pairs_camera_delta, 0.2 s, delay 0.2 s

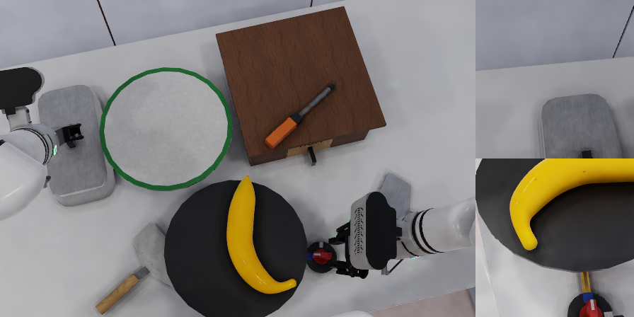R 159 152 955, -44 26 86, 6 -94 32, 32. L -287 -43 959, -8 -16 98, 98 -18 6, 29. Camera 1024, 0 -33 -94

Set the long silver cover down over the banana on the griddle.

R: position x=+0 y=+0 z=+0 grip=+1 | L: position x=-1 y=+6 z=+18 rotation rx=-0.3 ry=-0.7 rz=-2.1 grip=+1
